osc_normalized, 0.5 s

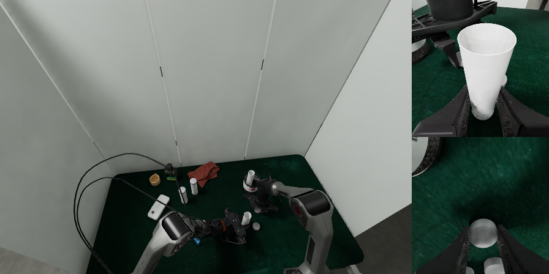R 310 -235 23, -2 0 -100, -54 -84 1, 34. L 244 -151 47, 25 -86 -43, -96 -28 0, 31. Camera -80 37 975, 70 -4 -71, -8 -100 -3

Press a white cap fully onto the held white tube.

[-0.190, 0.253, 0.611, 0.033, -0.197, -0.257, 1.00, 0.000, 0.000, 0.000, 0.000, 0.000, 0.000, 1.00]
